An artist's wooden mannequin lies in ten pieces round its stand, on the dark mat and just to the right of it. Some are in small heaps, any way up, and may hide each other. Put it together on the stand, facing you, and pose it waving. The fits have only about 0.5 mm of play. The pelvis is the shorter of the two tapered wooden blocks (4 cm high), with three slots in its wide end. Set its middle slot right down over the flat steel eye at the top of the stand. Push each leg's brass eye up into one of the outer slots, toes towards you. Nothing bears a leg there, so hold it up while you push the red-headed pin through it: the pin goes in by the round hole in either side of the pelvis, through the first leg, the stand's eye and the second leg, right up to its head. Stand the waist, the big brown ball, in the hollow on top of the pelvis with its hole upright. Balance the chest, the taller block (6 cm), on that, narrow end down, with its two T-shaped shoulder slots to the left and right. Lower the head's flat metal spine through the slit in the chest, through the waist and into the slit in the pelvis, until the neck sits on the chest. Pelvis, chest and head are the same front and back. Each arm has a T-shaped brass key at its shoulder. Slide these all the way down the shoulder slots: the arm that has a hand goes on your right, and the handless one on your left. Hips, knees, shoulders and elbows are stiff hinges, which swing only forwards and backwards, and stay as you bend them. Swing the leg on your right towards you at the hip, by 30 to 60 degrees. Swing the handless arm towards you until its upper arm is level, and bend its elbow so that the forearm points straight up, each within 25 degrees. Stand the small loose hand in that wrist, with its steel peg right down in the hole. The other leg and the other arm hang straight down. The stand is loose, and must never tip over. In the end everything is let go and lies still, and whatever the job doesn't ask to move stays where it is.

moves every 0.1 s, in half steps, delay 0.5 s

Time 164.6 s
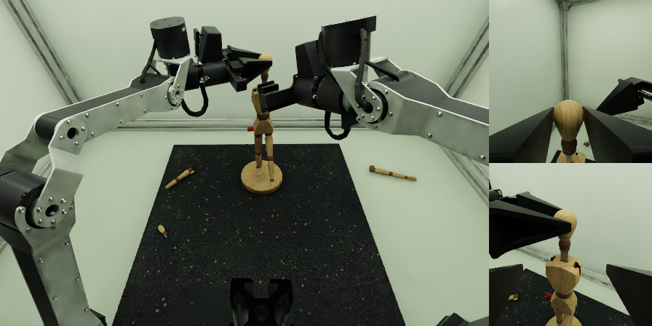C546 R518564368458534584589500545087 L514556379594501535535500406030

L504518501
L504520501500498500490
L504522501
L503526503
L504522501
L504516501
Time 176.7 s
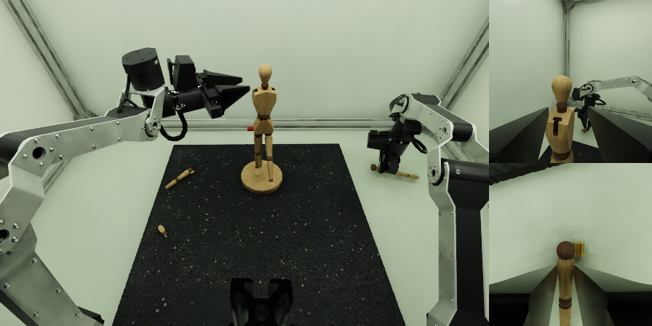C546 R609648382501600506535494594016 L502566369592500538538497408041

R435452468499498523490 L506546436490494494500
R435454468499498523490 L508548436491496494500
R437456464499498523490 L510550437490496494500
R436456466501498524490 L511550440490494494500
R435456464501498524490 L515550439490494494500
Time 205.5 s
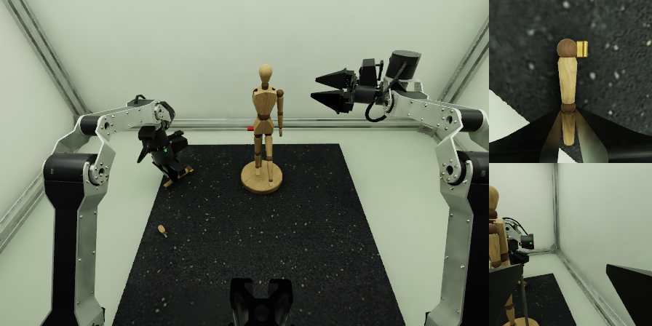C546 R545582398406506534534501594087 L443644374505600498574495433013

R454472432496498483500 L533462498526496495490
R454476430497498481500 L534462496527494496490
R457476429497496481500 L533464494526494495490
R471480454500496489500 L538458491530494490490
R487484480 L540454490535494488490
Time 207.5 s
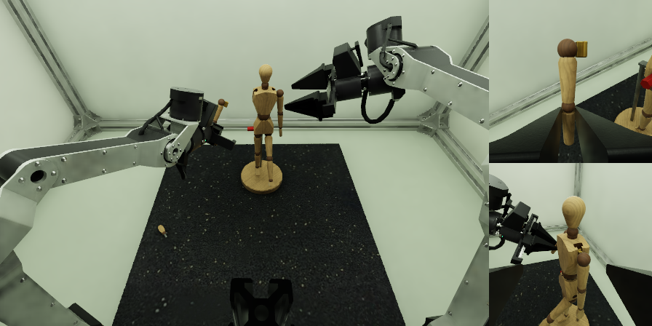C546 R525573371411535529531500595087 L481596380519542589590529467013

L530490490513498490490
L528500494507498492490
L528506494504498495490
L523504496503498497490
L520500497504500495490
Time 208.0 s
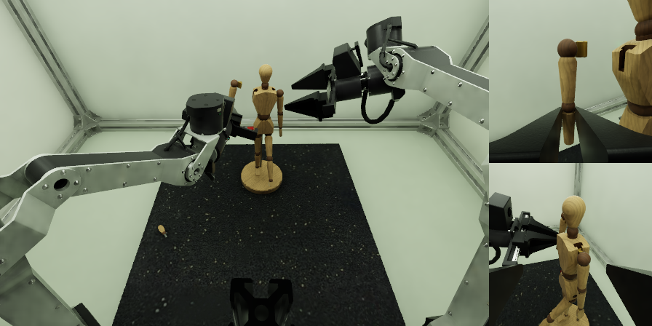C546 R525573371411535529531500595087 L492583379517513598596522480013

L518496498507500494490
L516498498506498496490
L519500497503498497490
L514500497
L507498498
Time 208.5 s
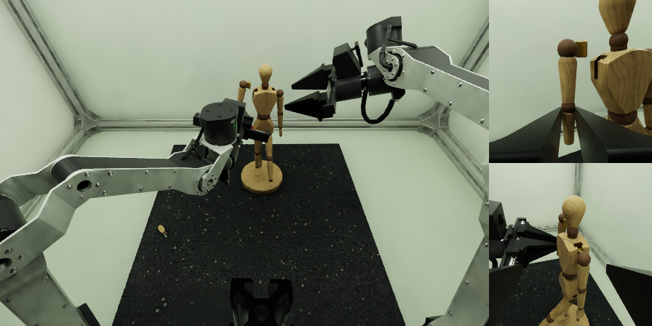C546 R525573371411535529531500595087 L498584378516508598597519483013

hold
L502496501
hold
L504502501503496499490
L504506500503490499490
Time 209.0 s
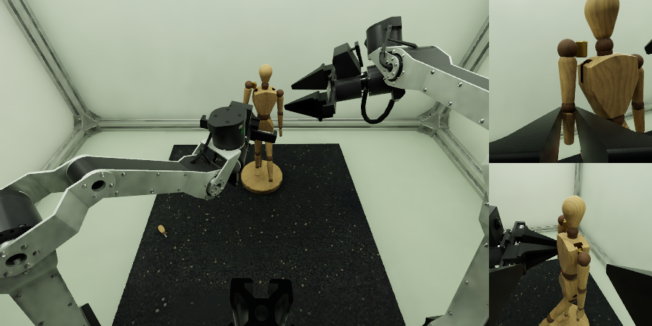C546 R525573371411535529531500595087 L501584377515505599597517484013

L506508500500494500490
L506506500
hold
hold
hold
hold
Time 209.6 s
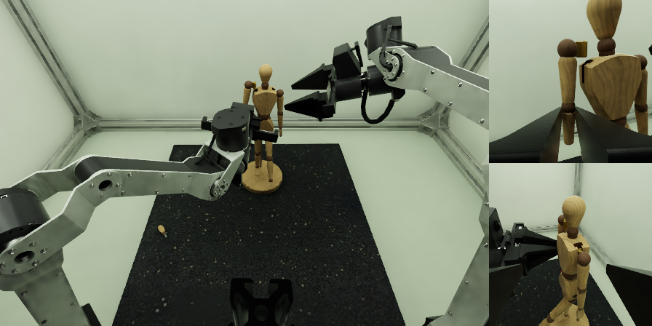C546 R525573371411535529531500595087 L501585378511504599598517488013

L500498500
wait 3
L501504498
L503506499
L504506500
L506506500
L504508500
L503508499
L501510498
L501512498
L501510498
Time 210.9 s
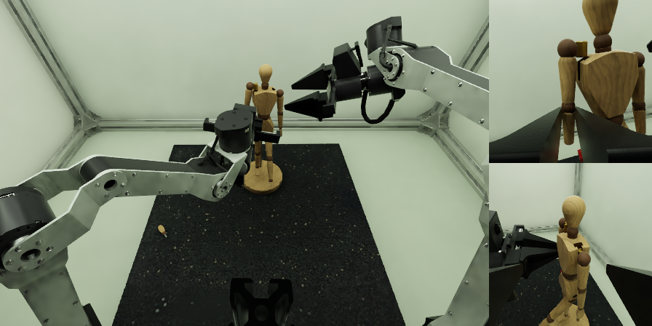C546 R525573371411535529531500595087 L501585378511504599598517488013

L501512498
L501512498
L500510500
L500508500
L500506500
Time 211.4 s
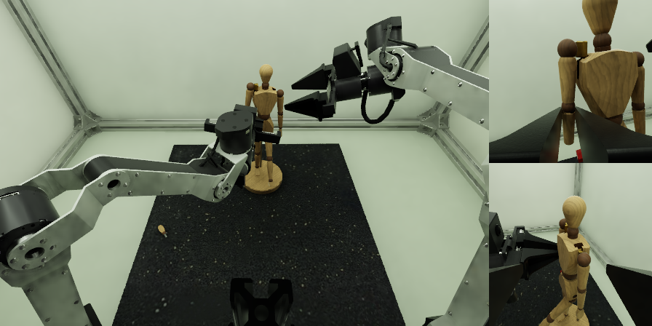C546 R525573371411535529531500595087 L502585378511503599598516488013

L499506497
hold
hold
hold
hold
L500504500
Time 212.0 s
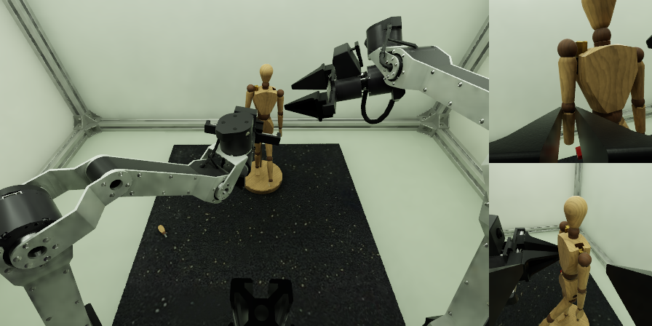C546 R525573371411535529531500595087 L502587378511504599598516488013

L497510501499500502490
L497514501
L496516500
L496516500499502504490
L496516500
L496510500
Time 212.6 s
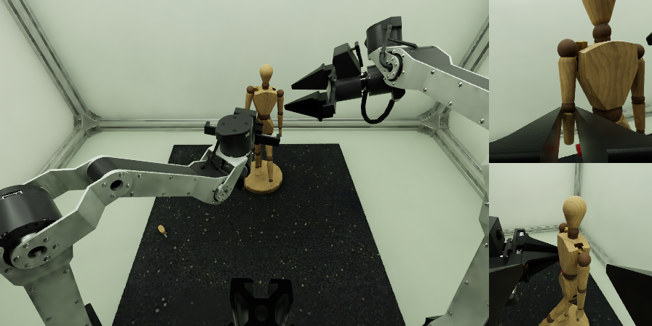C546 R525573371411535529531500595087 L501587378511504599598516488013

L497506501
L497502501
L499502502
L499502502
L499502502
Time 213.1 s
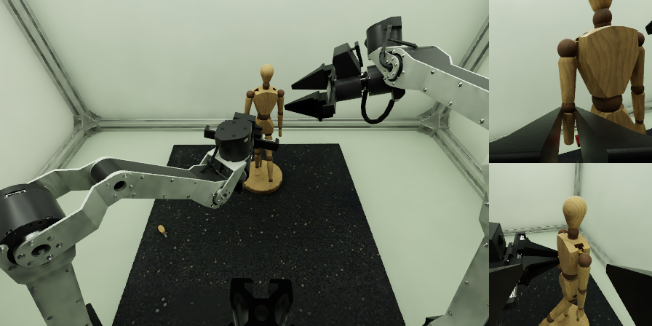C546 R525573371411535529531500595087 L501590377512505599598517487013

L499502502
hold
L499502502500500500520
L499502502500500500520
L499502502500500500515
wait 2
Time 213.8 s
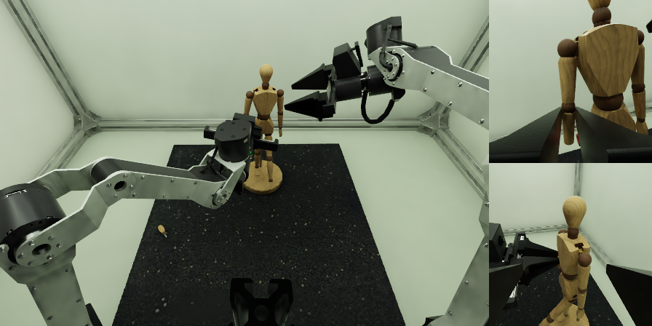C546 R525573371411535529531500595087 L501590377512504599598518487013

hold
hold
hold
hold
L496496473
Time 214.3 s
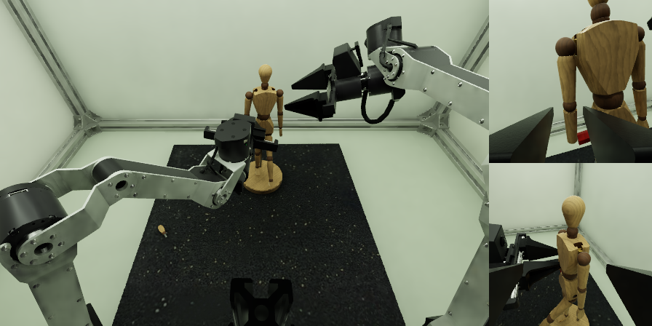C546 R525573371411535529531500595087 L501591378512505599598518487031

L493496446
L484492442498516499500
L476488456496532499500
L460490476494534498500
L457494483494534498500
L466498482494534500506
L469500481492534499506
L480500486492534499500
L487498490494534500500
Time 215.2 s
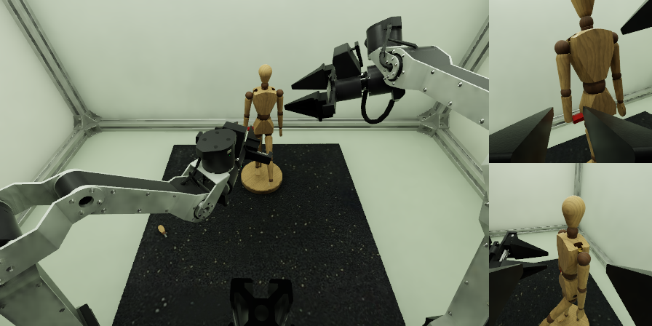C546 R525573371411535529531500595087 L499591369527507596594518472031

L494500500494534500500
L497500507492534499500
L500496522494534500500
L501500530494534500500
L497502535493532497500
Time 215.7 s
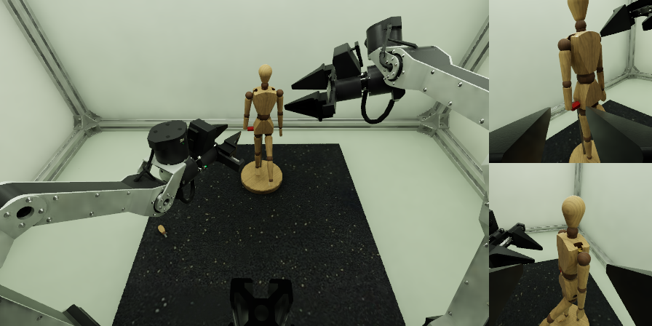C546 R525573371411535529531500595087 L494591365559513579578514439037

L495502535493528497500
L495502530494520498500
L499502523496512499500
L505502519498510499500
L509502516499510497500
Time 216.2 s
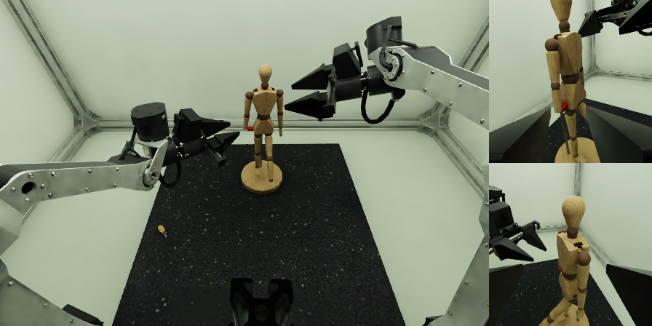C546 R525573371411535529531500595087 L494591367581516556555509417037

L506502517497510497500
L506504517497510497500
L506502513498508499500
L503502508
hold
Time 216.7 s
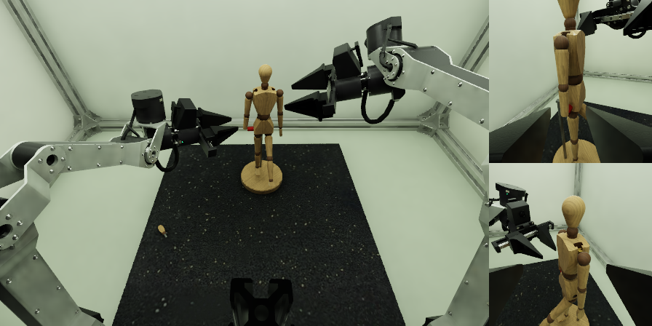C546 R525573371411535529531500595087 L494591372588516544543506410037

hold
hold
hold
L511502504501500498500
L520504508
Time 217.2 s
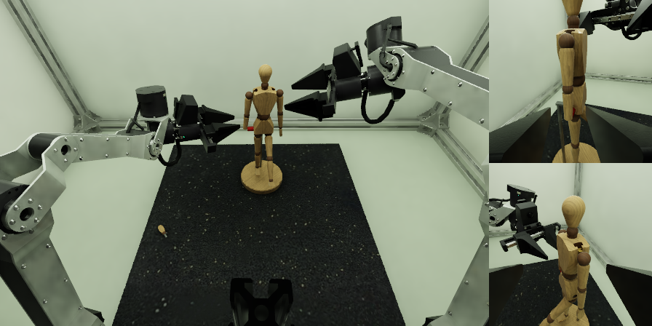C546 R525573371411535529531500595087 L495592374591516539538505408037

L527506508500500496500
L526506506
L521504506
L517502507
L517500507
L519502507
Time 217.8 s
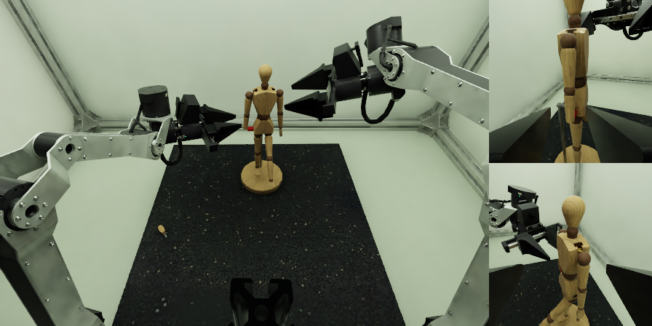C546 R525573371411535529531500595087 L497592375591515539538505408037

L517502505
L512500503499500497492
L506500500499500497492
L504500500501500498484
L504500500500500500484
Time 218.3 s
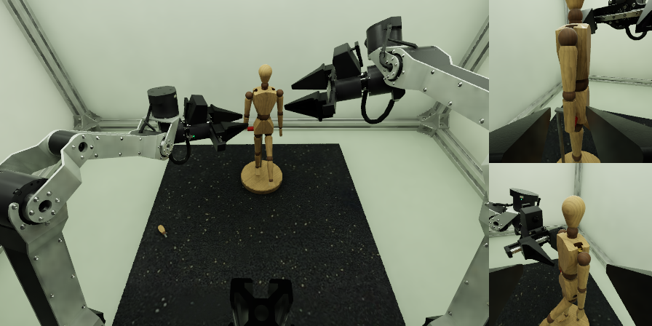C546 R525573371411535529531500595087 L501593377591514538538505408037

L503500499498500499485
L503500499498500499489
L503500499498500499491
L503500499500500500491
L503500499500500500495
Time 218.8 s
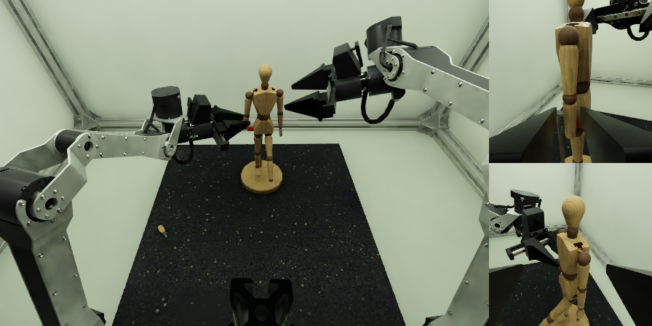C546 R525573371411535529531500595087 L502593377591513538538505408017

L503500499500500500495
L503500499500500500495
hold
hold
hold
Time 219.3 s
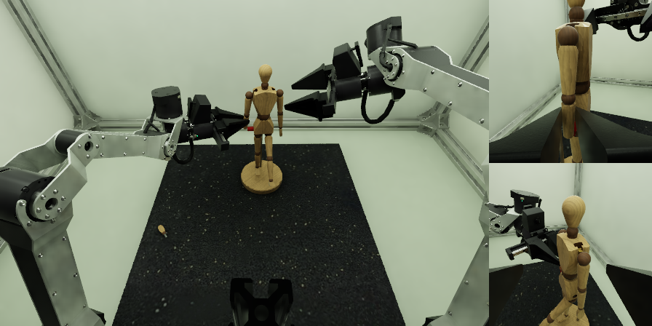C546 R525573371411535529531500595087 L502593377591513538538504408013

L501498496492498499490
L501498492486498499490
L503498486475498499490
L502496484465496497490
L502496484463494496490
L500494485465494497490
L498494482465494497490
L498494482462494498490
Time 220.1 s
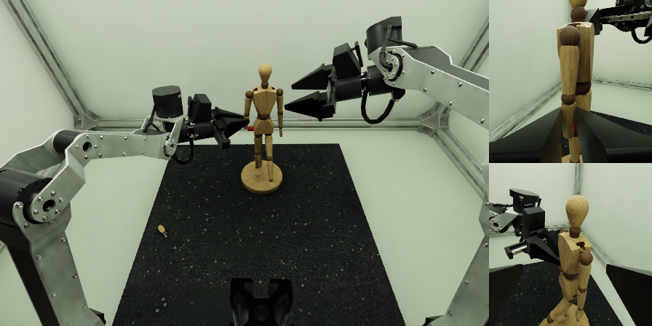C546 R525573371411535529531500595087 L502593377591516539540495409013

L500492485462494498490
L500490485463494496490
L501488486465494497490
L500490485465496497490
L501490486463496496490
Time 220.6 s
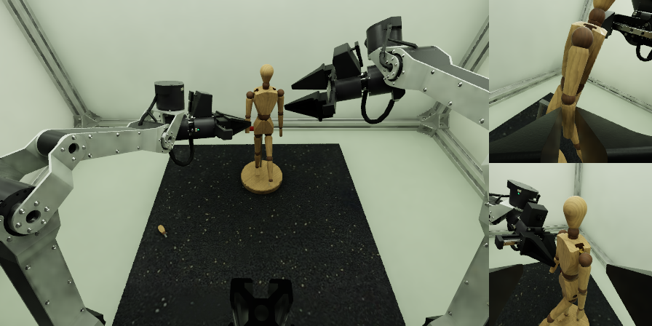C546 R525573371411535529531500595087 L503592372589526537544464418013

L501488486463496496490
L501490486463496496490
L501490487463494496490
L501488487463494496490
L503488488463496496490
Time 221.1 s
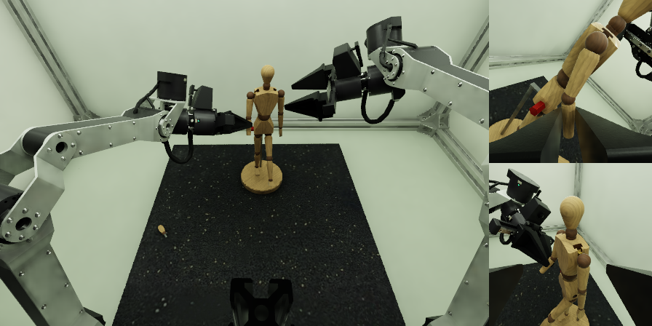C546 R525573371411535529531500595087 L504591369588535532547438437013

L502486490463496496490
L501488492463494496490
L500486494463494496490
L498486493463494496490
L500484496463494496490
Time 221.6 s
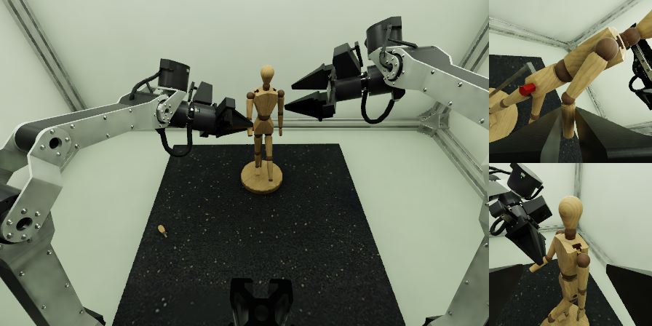C546 R525573371411535529531500595087 L504590366588541525548422461013

L500484496461494495490
L499484497462494493490
L498484499464494494490
L497486501463494496490
L497484501463494496490
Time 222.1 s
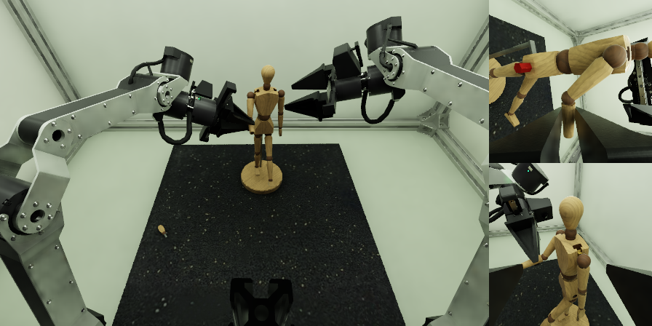C546 R525573371411535529531500595087 L505587363588546514547412495013

L497484501464494494490
L497484501464494494490
L497484503463494496490
L497482503463492496490
L498482506462492493490
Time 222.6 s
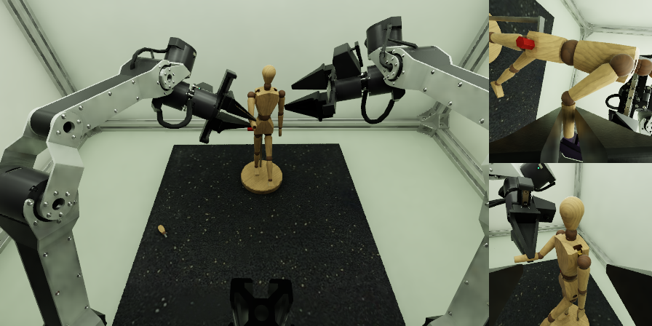C546 R525573371411535529531500595087 L506584362588546504544414524013

L498482506464494494490
L497484507464494494490
L497484507464492494490
L497484507464492494490
L495482507464492494490
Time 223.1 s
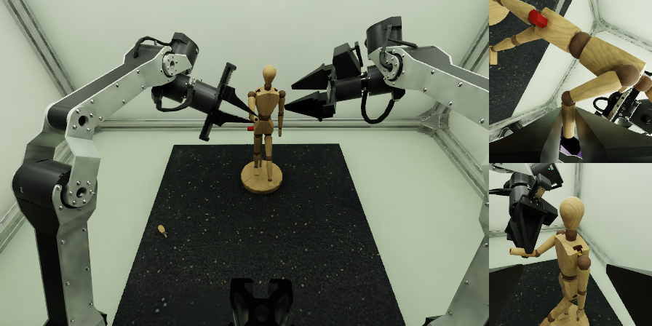C546 R525573371411535529531500595087 L507580361590543493539427556013

L496482509464494494490
L496484509463494496490
L496486511463492496490
L496486511464492494490
L496488509470494495490
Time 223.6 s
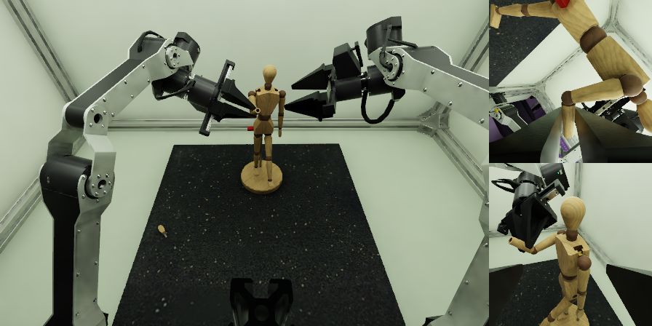C546 R525573371411535529531500595087 L507577361592537485533448579013

L494488509478494496490
L494492509491496496490
L493494506
L494496504
L494494504
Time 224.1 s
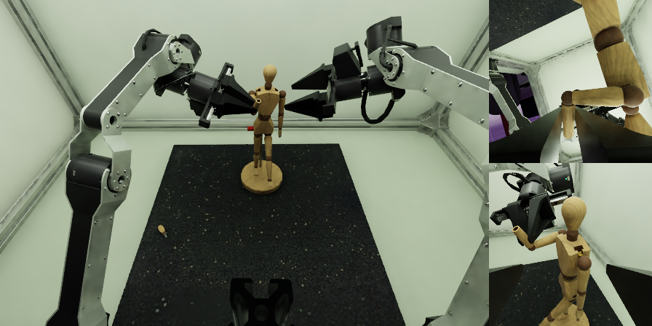C546 R525573371411535529531500595087 L508574361594529479528475593013

L494494504
L494496504
L495498502
L497498503
L497498503
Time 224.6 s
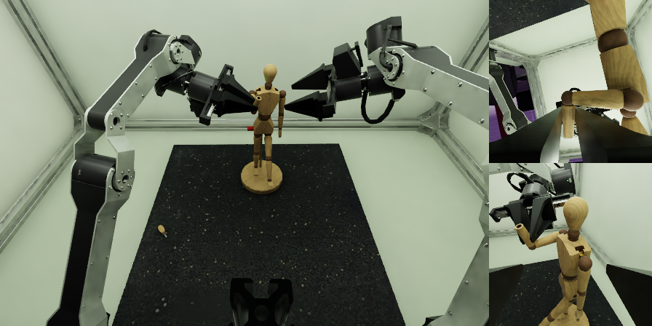C546 R525573371411535529531500595087 L508574362594527479527479594012

hold
hold
hold
hold
hold
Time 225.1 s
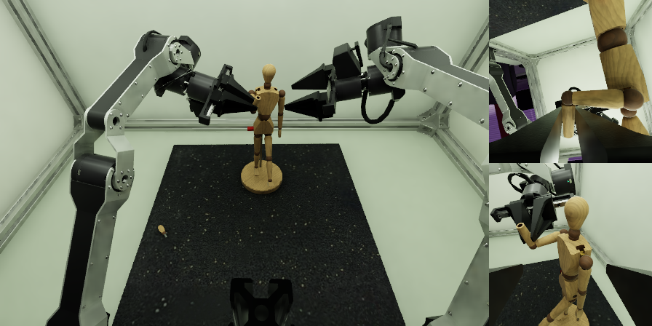C546 R525573371411535529531500595087 L507574362594527479526479594012

hold
L502498501494498500490
L501496503489496500490
L502490501482496497490
L502486501475494497490
L502486501471494497490
L502486501474494496490
L502488501480496496490
L501490498484498498490
L501494498490498498490
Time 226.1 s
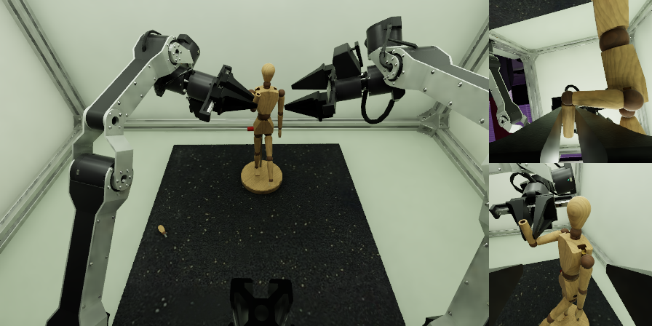C546 R525573371411535529531500595087 L508572363595523480523491597012

hold
L501496498
L501496498
hold
hold
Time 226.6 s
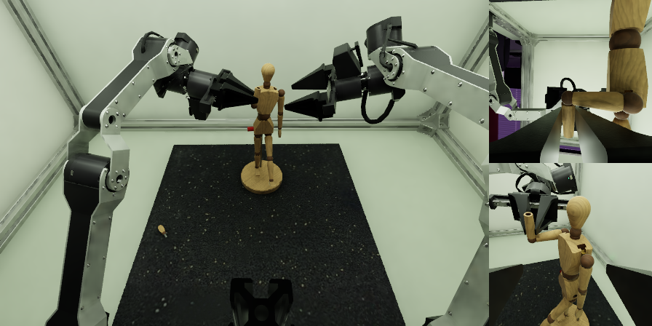C546 R525573371411535529531500595087 L508570364596518480519508598012

L501500498500500500520
L501498498500500500520
L501498498500500500516
hold
L500504500
hold
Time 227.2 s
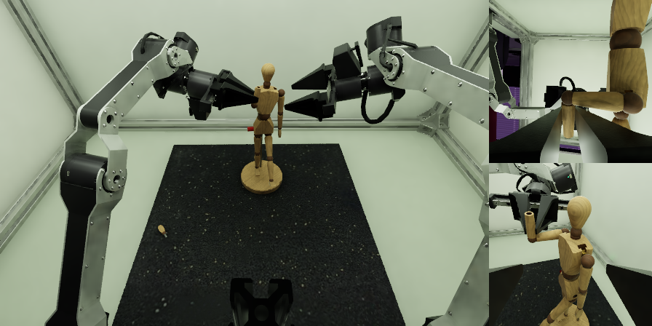C546 R525573371411535529531500595087 L508570364596517480519508598016

hold
hold
hold
L474496507499494502500
L447492514499488502500
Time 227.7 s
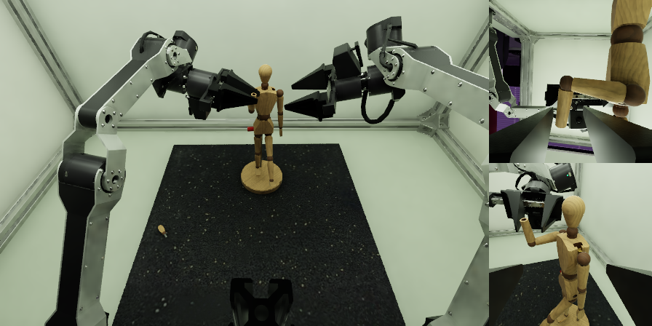C546 R525573371411535529531500595087 L508569363597517480519507598032

L425502516509482510500
L421514510517478517500
L452510501510486513500
L460512493516492515500
L458524492524492522500
L445534491521490528500
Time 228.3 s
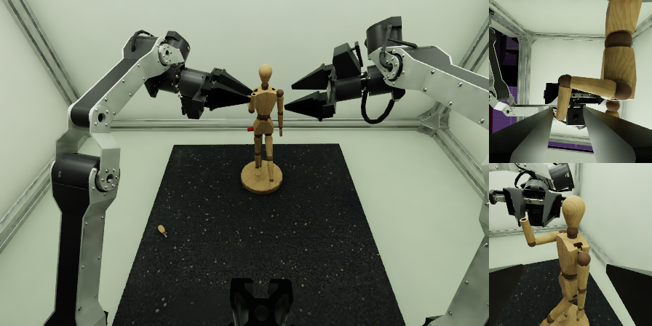C546 R525573371411535529531500595087 L500569366597520487512505599032

L441532487523490528500
L440534483523492528500
L439536480522494530500
L439540476520496531506
L441544475520500531506
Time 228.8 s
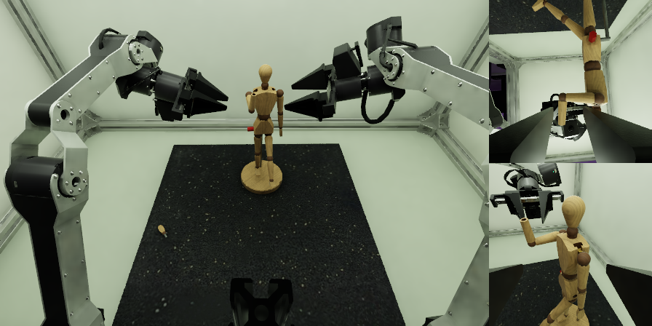C546 R525573371411535529531500595087 L488575366593537501503490599032

L464528482512500520500
L467532480508502518500
L459544479513504527500
L466536482507502520500
L469536479506504522500
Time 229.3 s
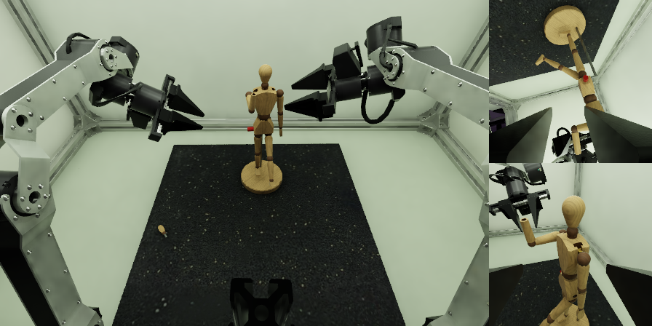C546 R525573371411535529531500595087 L474585361580559513505472596037

L462548476508508529500
L471538480505506521500
L472542478503510520500
L467552474507514526500
L476540480503508520500
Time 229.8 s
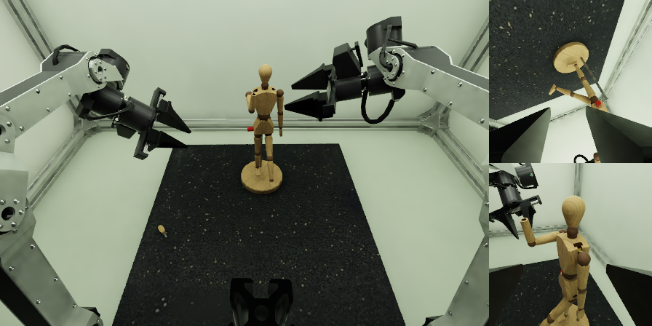C546 R525573371411535529531500595087 L466593357568571516513466593037

L477542476501512520500
L472552474502518527500
L468562466498522532500
L473562464496524531500
L475560464495524528500
